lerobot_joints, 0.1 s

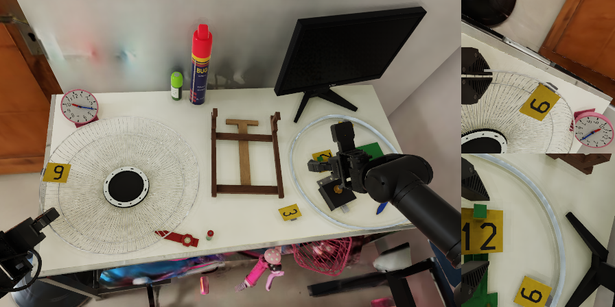R joints -66 -73 85 -84 -85 36 -12, 549 -504 33, 52 -10 -85, 11 -98 18, 83. L joints 9 74 -19 -125 113 3 43, 447 286 51, 61 -12 -79, 32 -87 38, 3. Camera 158 -11 893, 44 -20 -87, -15 -98 14
{"right_j1.pos": -66.2, "right_j2.pos": -73.2, "right_j3.pos": 84.6, "right_j4.pos": -84.2, "right_j5.pos": -85.2, "right_j6.pos": 36.0, "right_j7.pos": -11.8, "right_grip.pos": 77, "left_j1.pos": 9.2, "left_j2.pos": 73.8, "left_j3.pos": -19.1, "left_j4.pos": -125.5, "left_j5.pos": 113.2, "left_j6.pos": 2.9, "left_j7.pos": 42.9, "left_grip.pos": 3}

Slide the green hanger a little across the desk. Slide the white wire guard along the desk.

{"right_j1.pos": -66.5, "right_j2.pos": -73.3, "right_j3.pos": 84.4, "right_j4.pos": -84.3, "right_j5.pos": -85.3, "right_j6.pos": 36.4, "right_j7.pos": -11.8, "right_grip.pos": 78, "left_j1.pos": 17.3, "left_j2.pos": 71.7, "left_j3.pos": -19.4, "left_j4.pos": -134.1, "left_j5.pos": 107.7, "left_j6.pos": -9.9, "left_j7.pos": 51.3, "left_grip.pos": 0}
